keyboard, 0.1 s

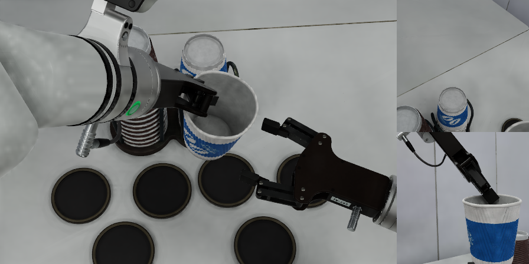R 73 535 259, -92 0 40, 40 -1 92, 63. L -8 456 298, 34 79 50, 86 -4 -51, 4. Camera 782, 0 88 47, 100 0 0

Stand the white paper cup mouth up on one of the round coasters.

R> d3 r1 s1 L> a15 f13 w1 x4
